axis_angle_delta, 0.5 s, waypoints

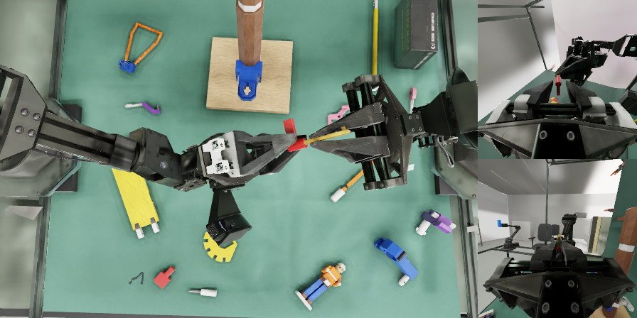R -44 -82 315, -19 92 35, 98 18 6, 5. L -47 -48 290, 11 -81 58, 16 -56 -81, 30. Camera -154 8 795, 17 3 -98, 1 -100 -3

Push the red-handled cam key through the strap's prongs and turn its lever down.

right position: 0.0 0.0 0.0; gripper: 0.1
left position: 0.0 -0.1 0.5; rotation: -1.00 0.00 0.03 0.8; gripper: 2.3
